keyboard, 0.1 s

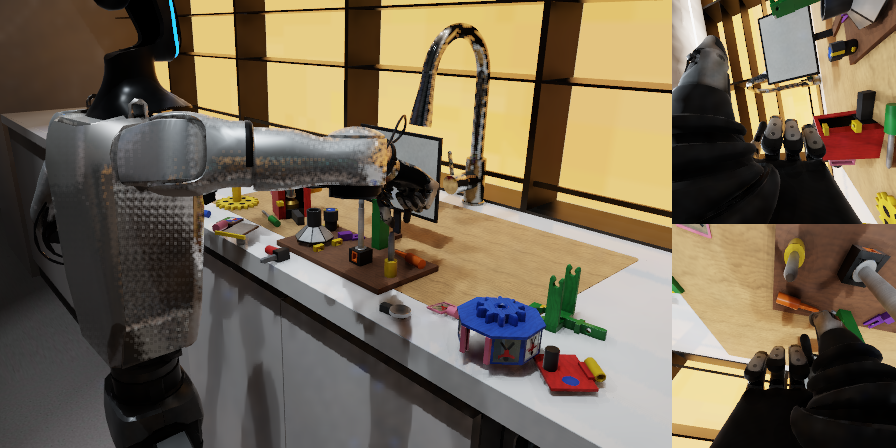R 103 297 864, -3 99 14, -75 7 -66, 23, tips -5 -76 141, -4 -115 143, 3 -82 91, 19 -84 92, 32 -91 85. L -133 223 1016, 93 -25 -26, 23 -14 96, 82, tips -13 51 139, -15 155 138, 6 89 85, 19 95 84, 32 100 78. Camera 378, 0 33 94, 100 0 0

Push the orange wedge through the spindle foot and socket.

R> d2 f4 e1 j1 z5
